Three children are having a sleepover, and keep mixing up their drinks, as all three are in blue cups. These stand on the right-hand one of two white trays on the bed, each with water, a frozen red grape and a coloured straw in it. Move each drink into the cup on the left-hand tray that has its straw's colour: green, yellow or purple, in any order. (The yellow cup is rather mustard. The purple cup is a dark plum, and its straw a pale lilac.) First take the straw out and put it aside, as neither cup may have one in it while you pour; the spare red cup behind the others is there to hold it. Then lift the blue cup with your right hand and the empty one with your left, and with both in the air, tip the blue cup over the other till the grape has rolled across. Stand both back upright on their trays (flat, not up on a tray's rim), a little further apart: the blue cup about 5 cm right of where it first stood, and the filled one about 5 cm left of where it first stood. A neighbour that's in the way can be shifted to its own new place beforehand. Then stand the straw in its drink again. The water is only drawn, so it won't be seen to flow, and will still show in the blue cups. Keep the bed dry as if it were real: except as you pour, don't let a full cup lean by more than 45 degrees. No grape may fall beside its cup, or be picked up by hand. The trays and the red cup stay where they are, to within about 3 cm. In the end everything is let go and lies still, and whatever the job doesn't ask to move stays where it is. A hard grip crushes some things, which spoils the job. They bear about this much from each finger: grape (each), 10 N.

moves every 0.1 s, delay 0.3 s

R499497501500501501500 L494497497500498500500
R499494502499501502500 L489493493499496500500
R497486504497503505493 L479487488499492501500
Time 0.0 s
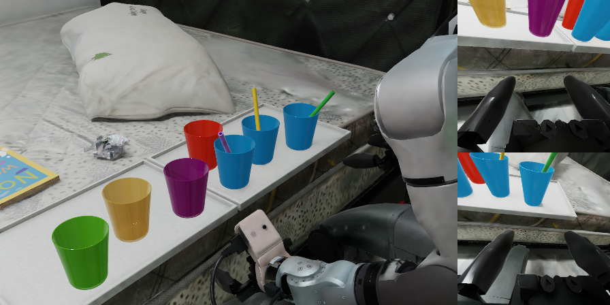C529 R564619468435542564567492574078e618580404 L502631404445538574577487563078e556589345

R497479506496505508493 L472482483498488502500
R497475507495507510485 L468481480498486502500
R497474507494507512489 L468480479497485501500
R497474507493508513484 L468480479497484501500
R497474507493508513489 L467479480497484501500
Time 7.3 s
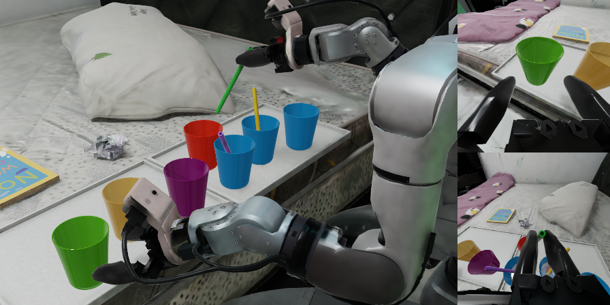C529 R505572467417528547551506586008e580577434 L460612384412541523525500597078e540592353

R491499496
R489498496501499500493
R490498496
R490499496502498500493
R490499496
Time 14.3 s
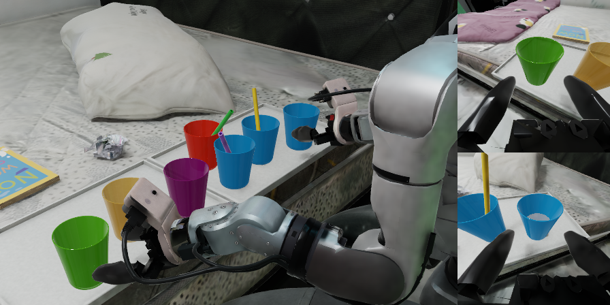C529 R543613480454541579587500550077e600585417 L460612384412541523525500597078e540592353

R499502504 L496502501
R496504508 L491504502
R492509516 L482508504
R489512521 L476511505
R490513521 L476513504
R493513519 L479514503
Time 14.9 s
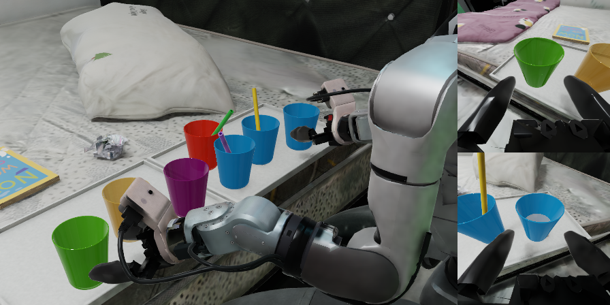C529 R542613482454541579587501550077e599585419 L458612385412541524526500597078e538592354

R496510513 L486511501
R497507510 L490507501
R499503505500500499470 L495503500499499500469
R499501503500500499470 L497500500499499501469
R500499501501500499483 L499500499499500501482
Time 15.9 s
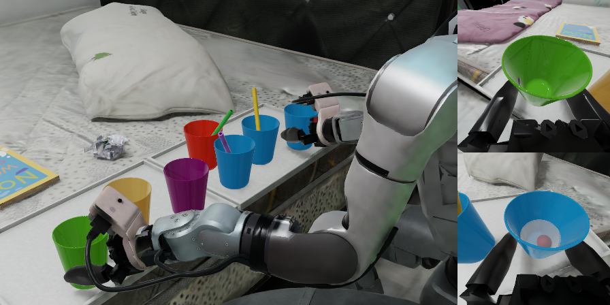C529 R537619490454542579587501550064e592583425 L448617387412541523525500597063e530590359

R498474492501492499490 L513480505500509501490
R495465487502488500490 L522478509501514501490
R493462480503484499490 L531480513502517502490
R491463475503482499490 L533482516502519502490
R490465472503481498490 L535486517502519502490
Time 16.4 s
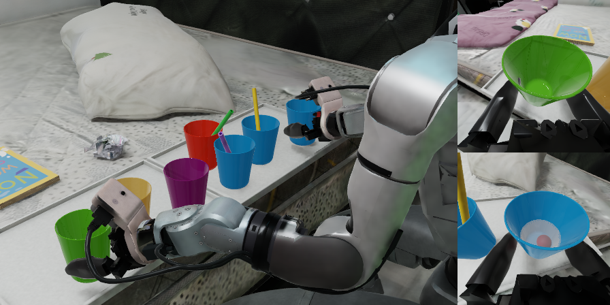C529 R539614489452543577584498554064e595583426 L451613387413541527531502595063e531590356

R490466471503481498490 L536488518502519502490
R487469469503481498490 L536490519503518502490
R487472468504481497490 L536491518503518501490
R484474468505480497490 L535491520503518501490
R483475469506480497490 L535491520503519501490
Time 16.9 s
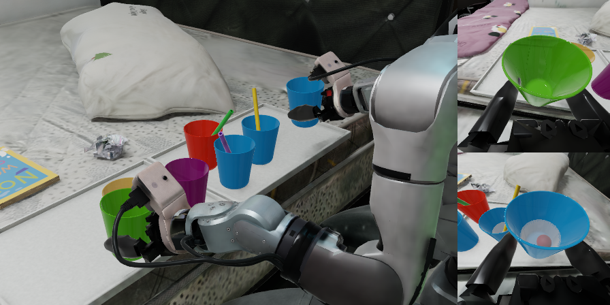C529 R536600479436542564567491573063e604581428 L466608393423539550555502583063e539590346

R479477469506480497490 L535493522503519501490
R478479469506480497490 L534494522503518501490
R477482470507480497490 L534494523503518501490
R477484470508480497490 L533495523502518501490
R475486471508480497490 L532496524501518501490
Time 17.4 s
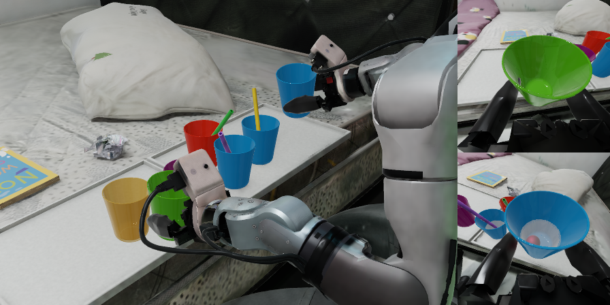C529 R529589466422541546542480589063e605578434 L481605401440537571576501565063e542588340

R475486472509481497490 L531497525501518501490
R475488474510481497490 L530496526502518501490
R477490476509482498490 L528496526502517501490
R484494485506489499490 L519498517501511500490
R486494488505491500490 L516499514501509500490
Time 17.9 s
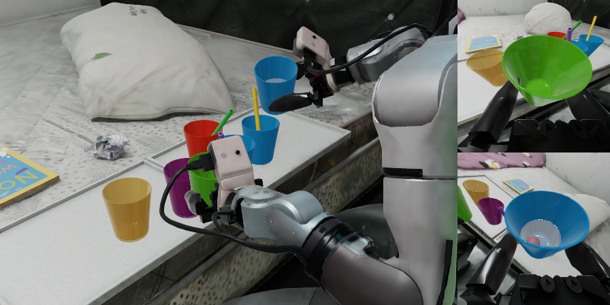C529 R518582453412541525511467594063e599573442 L495604412461534585591501541063e542588339

R486494489505492500490 L514499513501508499490
R485494489505492501490 L514498514501508500490
R487495492505493501490 L511499511500506500490
R491495496503496501490 L507501506499504499490
R492494497502497502490 L506500505500503499490
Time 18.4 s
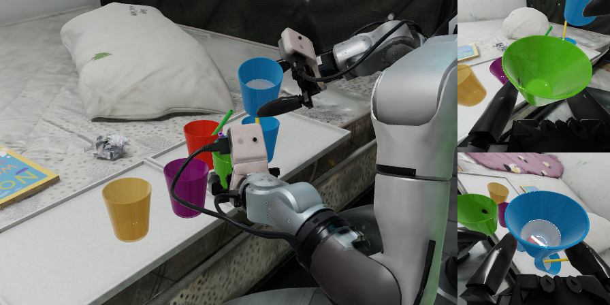C529 R511581445410543511491458590063e593569446 L503602421476532592597501524063e539588341

R493495498502499502490 L506499505
R492495497502498502490 L506498505500502499490
R491495497502498502490 L505498505500502499490
R491495498502498502490 L505496506501503500490
R492495497502498503490 L505497505
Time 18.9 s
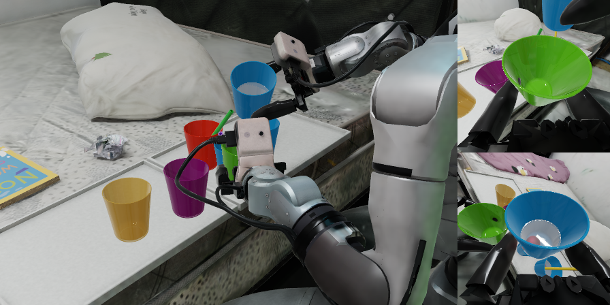C529 R508581441410543506484455588063e590568447 L506601424482532593598501518063e537589343

R494494500501500503490 L503498503
R496494502 L502499501
R496493503
R497493504
R497493504
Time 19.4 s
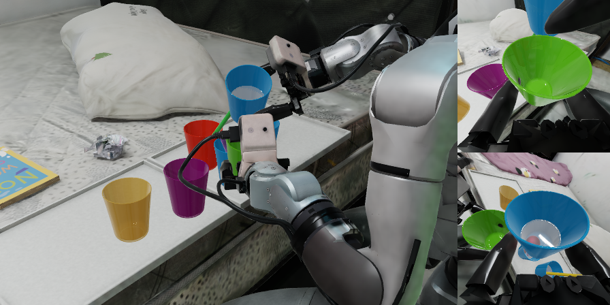C529 R506581439410543504481454587063e588568447 L508601426485532594599501515063e536589344

R497493504
R498494504
R498495504
R499497502
R499498501
hold
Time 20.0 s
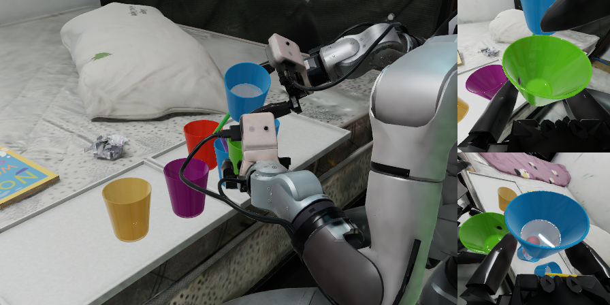C529 R505580439409542505482453587063e588568447 L508600426485531594599501515063e536589344

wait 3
R499502501505498500490
R498503502509496500490
R496505502515493500490
R496506501517492499490
R496505502520491500490
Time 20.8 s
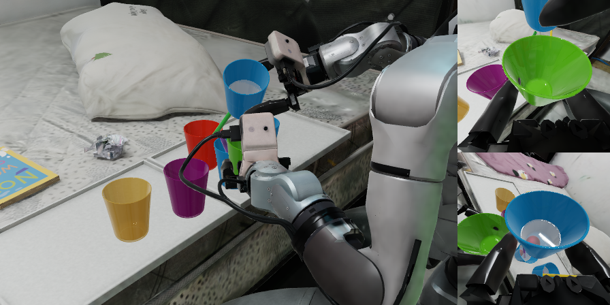C529 R505579441409541506483450585063e588567447 L508600426485531594599501515063e536589344

R496505500520491500490
R496504500521491500490
R497503499520492499490
R498502500521492499490
R498501500521492499490
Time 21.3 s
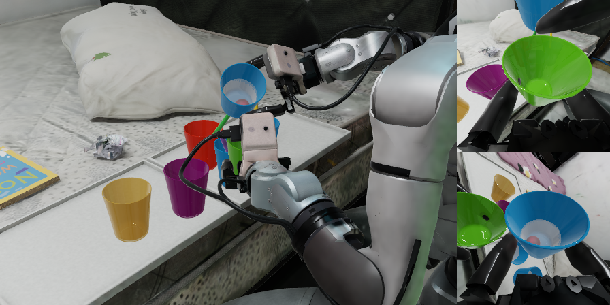C529 R502580442408538505475429566063e588563450 L508600426485531594599501515063e537589344

R498500500521492499490
R498500499521493500490
R498500499521493500490
R498499499521493500490
R499498499521494499490
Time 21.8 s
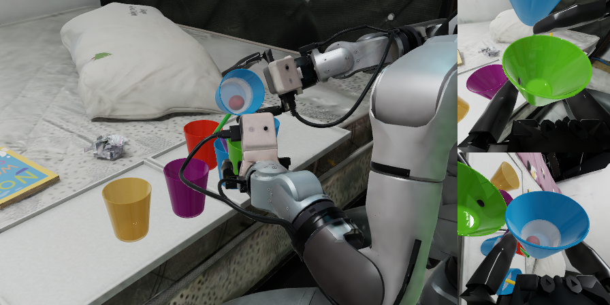C529 R501579441407536504468413537063e586558453 L508600426485531594599501515063e537589344

R499497499521494500490
R500497498522494500490
R499497498522494500490
R500496497522495500490
R500496497522495500490
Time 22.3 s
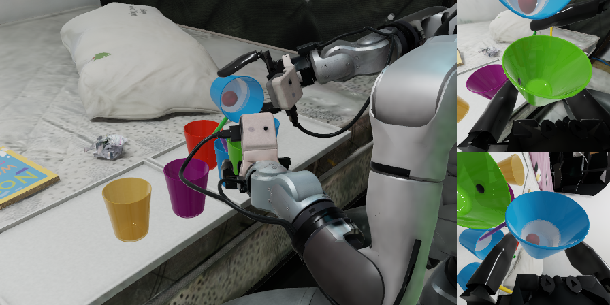C529 R499577438406534504466406505063e583553454 L508600426485531594599501515063e537589344

R500496497521495501490
R500497497520495501490
R501498499514497500490
R500498499513498501490
R500498499513498501490
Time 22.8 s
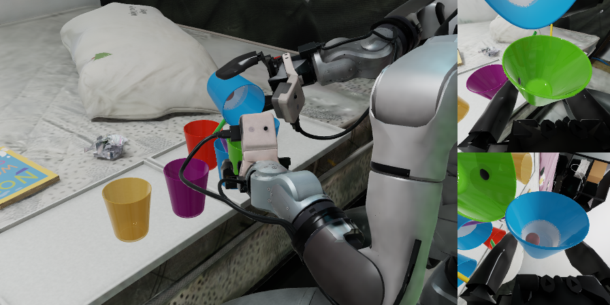C529 R499575435406533504468410471063e579549454 L508600426485531594599501515063e537589344

R500497501510499501490
R501498503505500501490
R500499504
R500499505
R500499505
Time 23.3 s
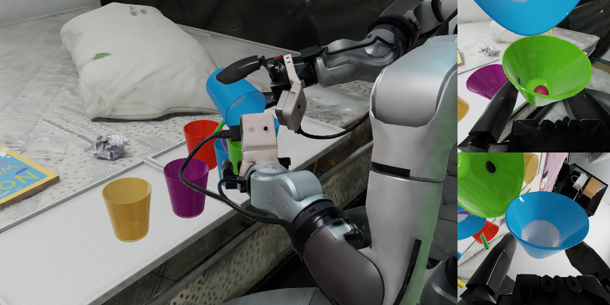C529 R499575433405532503470416454063e577546454 L508600426485531594599501515063e537589344

R500499505
R500499505
R500499504
R500500503
hold
hold
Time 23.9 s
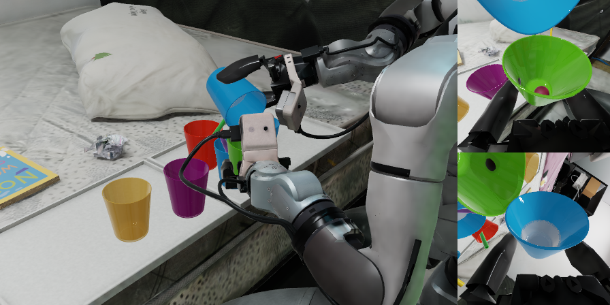C529 R499574433405531504471416454063e577546454 L508600426485531594599501515063e537589344

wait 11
R500500500492503500490
R500500500484506500490
R500499499470510501490 L494500496499498500490
R499497497462512503490 L489500491499497500490
R498496498454514504490 L481501482499492500490
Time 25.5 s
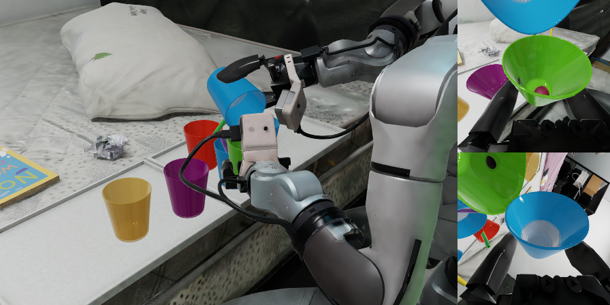C529 R499575434405532505469415458063e578548454 L508600426485531594599501515063e537589344

R497493499451515505490 L477502476499488499490
R498492499449516505490 L473501473500485499490
R498490499449516505490 L471499473500484500490
R498491497451514505490 L470500473500483499490
R498492499454514504490 L470500473500483500490
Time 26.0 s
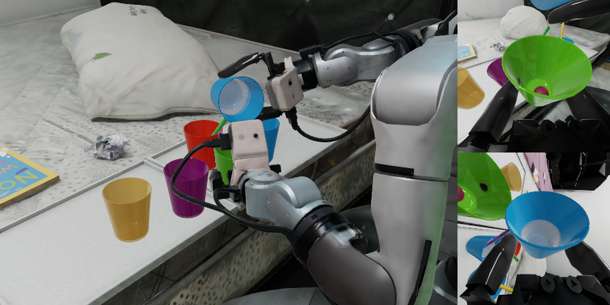C529 R499577435406533506469408523063e581560451 L502601420475533591597501526063e538588341

R499493497462511504490 L469502473499483499490
R500494499469509503490 L468503472499483499490
R504496503481506503490 L467505473499482498490
R508497508489505502490 L467506473499482498490
R515500515492508502490 L466506475498482498490
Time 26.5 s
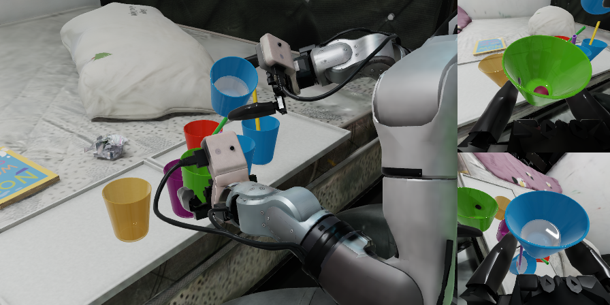C529 R499576435406533507487444582063e583572441 L489601408454534582587501549063e541588339

R520502519491510502490 L466505476498482498490
R522504522491513502490 L466506477499482498490
R522504522491513503490 L466507476499483498490
R522505522491514503490 L465508477499483498490
R521505522492514503490 L465508477498482498490
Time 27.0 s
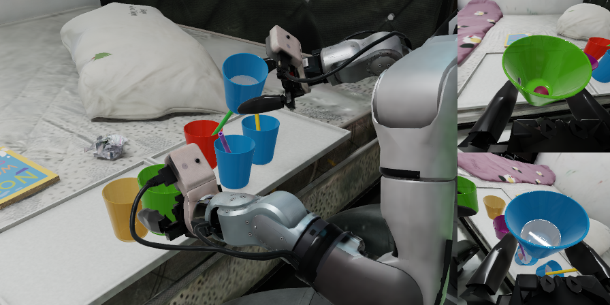C529 R506578444408534518503460592063e587576437 L475603398434536567572501570063e541589342

R520505521492514504490 L465508477499482498490
R520507522493514504490 L465509477498482498490
R520508522493514504490 L465510477498483498490
R519507522494513505490 L465509477498483498490
R518510522493514505490 L465511477498482498490
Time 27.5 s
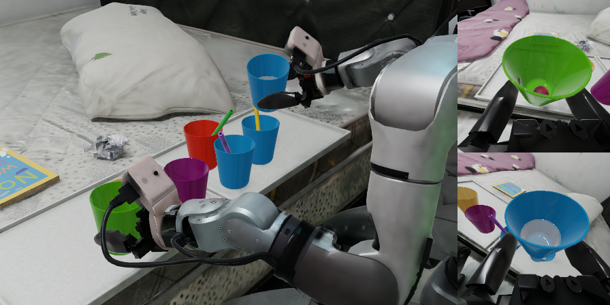C529 R517583458415537538528471591063e594580432 L460605390420537548551500586063e536590347

R517511522494514505490 L465513477498482499490
R516512522494514505490 L471516480498484499490
R516513523495513504490 L477518483498486499490
R515515523495513505490 L485517489498490500490
R514516522495514505490 L490515493499493500490
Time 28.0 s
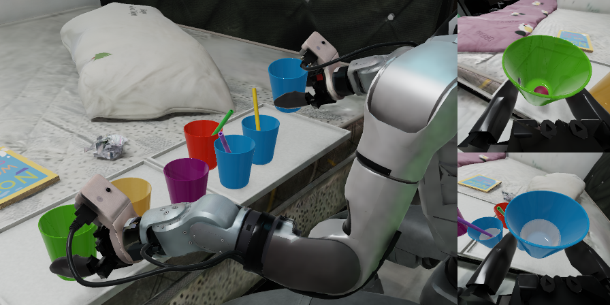C529 R528589471426538556553481583063e598583427 L446610382412541526528499596063e528589355

R512518521495514506490 L495511497499497501490
R511519522496514505490 L496506500
R510520522497514505490 L497501501
R508520522497513506490 L498500501
R508522521497513506490 L499500501499500499516
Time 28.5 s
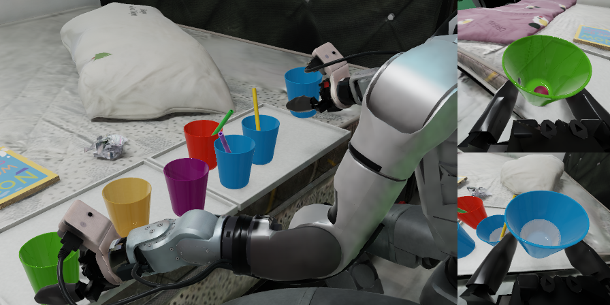C529 R537598484442541570573489567063e597584423 L441617377410542514515499599063e524588359

R507524521498513506490 L499500501499500499516
R503524516498511505490 L499499501499500500512
R501524512499510505490 L499498501
R497519506500506504490 L505496501499502500500
R495516503501504503490 L512493501500505500500
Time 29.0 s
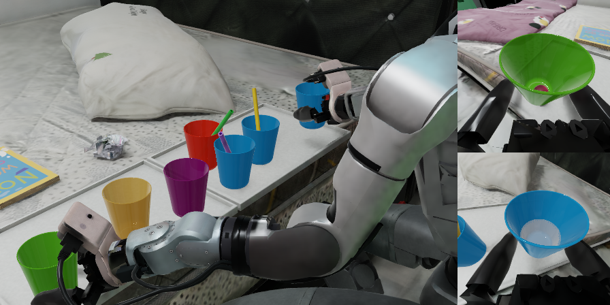C529 R544610495458543580588497547063e592584423 L441618377410542514515500599077e524588359

R492508500 L525491500500509500500
R491503498502499502490 L534489502501512500500
R491500496501497502490 L538487506501514500487
R491500495500497501490 L538486508501515500487
R491500494500496501516 L538488512501516500477
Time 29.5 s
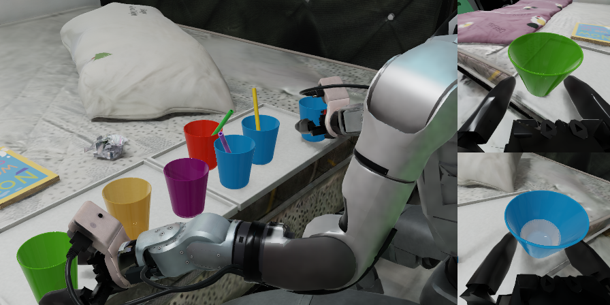C529 R547619499467543584593500536063e587583425 L446616376411542518521503598078e529589355

R491500494500496500516 L539490515501516500483
R490499495500496501511 L537490520501516500483
R490498495501496501500 L535489523500515500490
R492496493501497501500 L531488526499514499495
R496494491500497501500 L529489528499514499500
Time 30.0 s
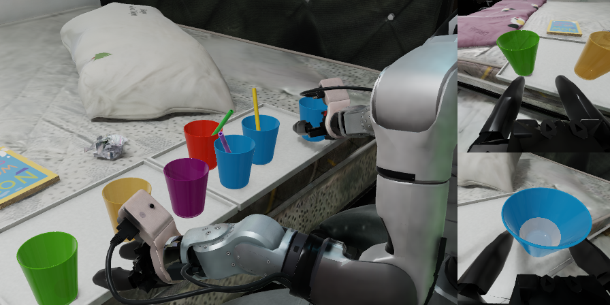C529 R547619499468543584593500536077e587583425 L463612379417542537542504590048e541590345

R501491485499497502500 L527489530498513500500
R503488481498496503500 L525490530497512500500
R501485477498495504500 L523489531496512500500
R498488485499496503500e510503489 L514493518497507500500e495501502
R496487483499496503500 L514493519497507500500
